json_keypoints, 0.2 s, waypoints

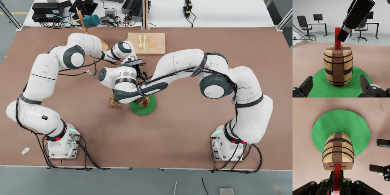R 224 22 152, 15 -49 -86, 96 29 0, 14. L 310 37 87, -92 -30 -24, -31 95 0, 90. Camera -281 -27 1123, 44 2 -90, 2 -100 -1
{"right": {"points": [206.2, 81.3, 255.1, 208.0, 17.2, 152.3, 240.3, 27.0, 152.3]}, "left": {"points": [421.3, 72.9, 116.0, 293.6, 89.2, 87.1, 327.3, -15.0, 86.9]}}

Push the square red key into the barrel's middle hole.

{"right": {"points": [206.3, 77.7, 240.2, 214.5, 17.9, 136.0, 233.6, 23.8, 136.1]}, "left": {"points": [421.5, 73.0, 115.7, 293.8, 89.9, 87.3, 327.0, -14.6, 87.1]}}
